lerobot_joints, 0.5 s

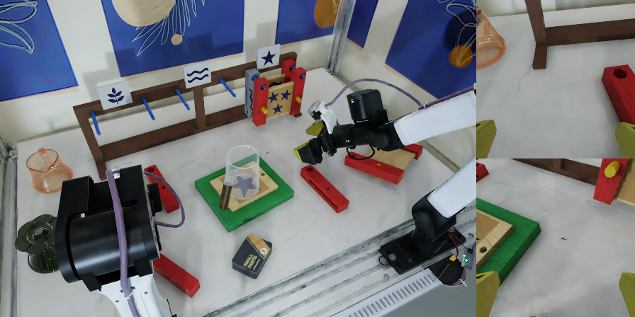R joints 8 79 27 17 -26 -13, 341 -180 92, 66 55 -50, 61 -79 -6, 93. L joints -5 91 18 49 -8 3, 377 294 64, 91 6 -41, 2 -99 -11, 93. Camera -200 257 693, 65 -29 -70, -41 -91 0
{"right_j1.pos": 8.5, "right_j2.pos": 78.6, "right_j3.pos": 27.2, "right_j4.pos": 17.3, "right_j5.pos": -26.4, "right_j6.pos": -13.0, "right_grip.pos": 100, "left_j1.pos": -5.4, "left_j2.pos": 90.9, "left_j3.pos": 18.0, "left_j4.pos": 48.7, "left_j5.pos": -8.5, "left_j6.pos": 3.2, "left_grip.pos": 100}

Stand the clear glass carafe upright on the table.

{"right_j1.pos": 16.7, "right_j2.pos": 79.5, "right_j3.pos": 40.0, "right_j4.pos": -2.7, "right_j5.pos": -38.9, "right_j6.pos": -29.0, "right_grip.pos": 100, "left_j1.pos": -5.4, "left_j2.pos": 90.9, "left_j3.pos": 18.0, "left_j4.pos": 48.7, "left_j5.pos": -8.5, "left_j6.pos": 3.2, "left_grip.pos": 100}
